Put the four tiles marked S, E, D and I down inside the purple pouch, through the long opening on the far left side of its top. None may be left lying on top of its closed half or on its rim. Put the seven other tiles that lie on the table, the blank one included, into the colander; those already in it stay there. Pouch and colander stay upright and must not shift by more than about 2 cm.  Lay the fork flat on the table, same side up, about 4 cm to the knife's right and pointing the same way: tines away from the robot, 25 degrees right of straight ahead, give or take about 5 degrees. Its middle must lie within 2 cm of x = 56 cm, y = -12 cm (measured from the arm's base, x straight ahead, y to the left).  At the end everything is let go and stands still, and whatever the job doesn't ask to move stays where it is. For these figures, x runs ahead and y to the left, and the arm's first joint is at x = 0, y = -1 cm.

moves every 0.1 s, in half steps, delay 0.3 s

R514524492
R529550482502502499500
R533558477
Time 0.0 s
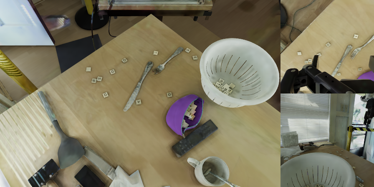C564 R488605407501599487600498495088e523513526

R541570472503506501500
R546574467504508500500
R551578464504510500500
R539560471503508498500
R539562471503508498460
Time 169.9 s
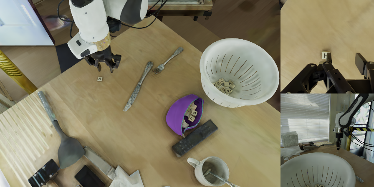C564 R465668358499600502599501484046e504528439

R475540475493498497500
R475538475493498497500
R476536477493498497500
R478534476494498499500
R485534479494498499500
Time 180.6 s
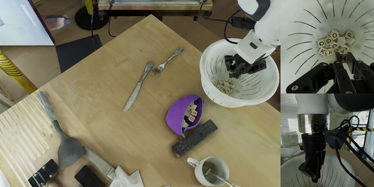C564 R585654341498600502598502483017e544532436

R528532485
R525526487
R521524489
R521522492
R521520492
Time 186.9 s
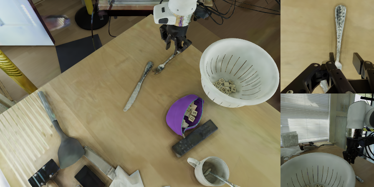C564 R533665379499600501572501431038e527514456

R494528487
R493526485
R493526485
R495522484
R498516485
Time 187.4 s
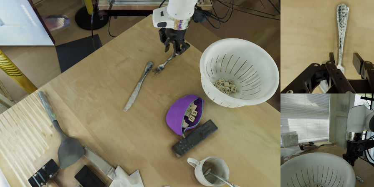C564 R533669379499600500571501430038e528516453

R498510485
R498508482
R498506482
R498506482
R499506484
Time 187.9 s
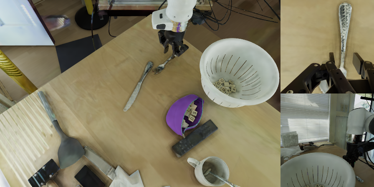C564 R532672379499600500571501430038e528517451

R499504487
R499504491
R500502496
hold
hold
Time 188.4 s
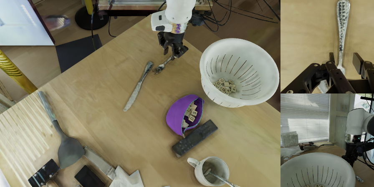C564 R532672378500600500571500430038e528518450

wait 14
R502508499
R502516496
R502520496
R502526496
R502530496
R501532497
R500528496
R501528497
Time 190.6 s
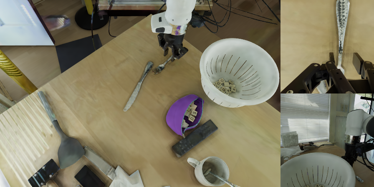C564 R532673377500600500571500430038e528518449

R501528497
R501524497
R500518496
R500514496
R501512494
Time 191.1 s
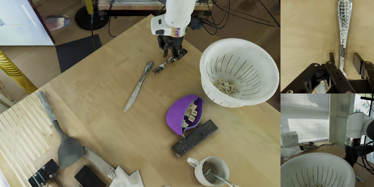C564 R532677378500600500571500430038e529520446

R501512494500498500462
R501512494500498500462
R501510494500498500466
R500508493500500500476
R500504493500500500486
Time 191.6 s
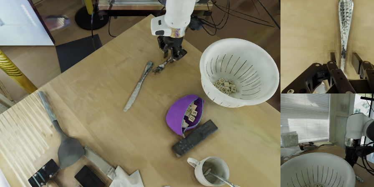C564 R532678378500600500571500430030e529521446

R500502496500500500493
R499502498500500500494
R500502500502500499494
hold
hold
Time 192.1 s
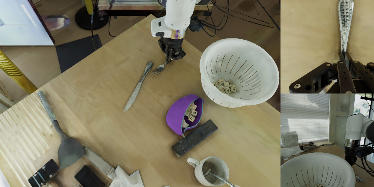C564 R532678377500600499572500430007e529521445

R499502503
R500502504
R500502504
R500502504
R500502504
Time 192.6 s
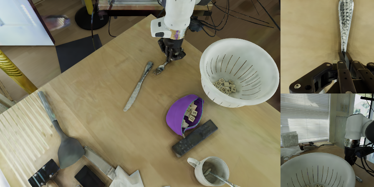C564 R532678377500600499572499430007e528521445

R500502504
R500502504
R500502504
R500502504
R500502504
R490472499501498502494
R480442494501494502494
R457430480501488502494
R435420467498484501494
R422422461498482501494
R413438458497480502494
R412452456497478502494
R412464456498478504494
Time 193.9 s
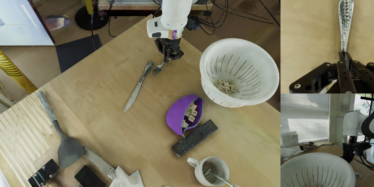C564 R527673373501600501575500434007e526520446

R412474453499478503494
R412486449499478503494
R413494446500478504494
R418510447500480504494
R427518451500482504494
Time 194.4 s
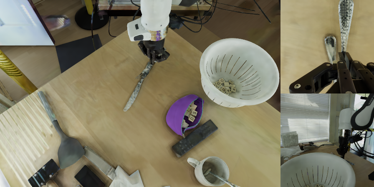C564 R512667366502600500583499444007e520520447

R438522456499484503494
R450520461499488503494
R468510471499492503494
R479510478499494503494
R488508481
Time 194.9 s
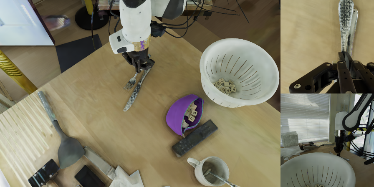C564 R498671358501600501588499453007e515525441

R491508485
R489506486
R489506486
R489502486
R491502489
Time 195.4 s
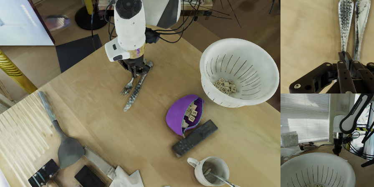C564 R495676356501600502590500456007e514529436

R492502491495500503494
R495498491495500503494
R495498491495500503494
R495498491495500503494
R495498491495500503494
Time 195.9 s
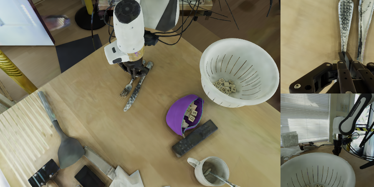C564 R494678356501600502590500456007e513531435

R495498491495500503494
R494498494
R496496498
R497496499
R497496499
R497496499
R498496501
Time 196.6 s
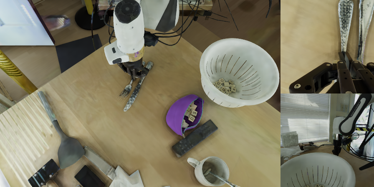C564 R494678355501600501590500456007e513531434

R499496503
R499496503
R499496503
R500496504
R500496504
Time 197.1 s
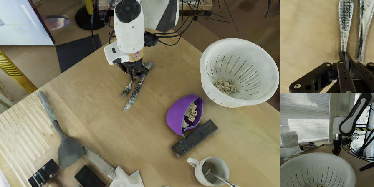C564 R493678354500600500590500457007e513531434

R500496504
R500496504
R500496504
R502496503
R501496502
